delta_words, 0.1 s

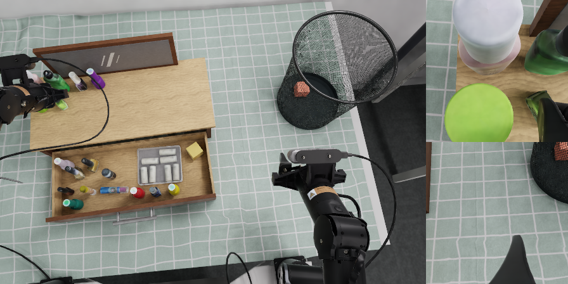R 191 627 146, -4 71 71, 100 0 5, 61. L -385 657 309, -6 86 50, 99 -1 13, 17. Camera 842, 1 96 28, 100 -1 0

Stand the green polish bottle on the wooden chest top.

R right 0 tipaway 0 open 1 L down 2 near 1 tipaway 0 open 11
